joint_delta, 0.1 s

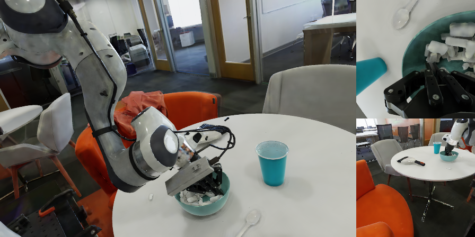R joints 17 59 -42 -125 -40 206 -7, 547 -206 24, 35 -30 -89, -64 61 -46, 9. Camera 177 -604 535, 54 74 -40, 73 -65 -22

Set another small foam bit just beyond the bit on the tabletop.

R518471490472493494500491
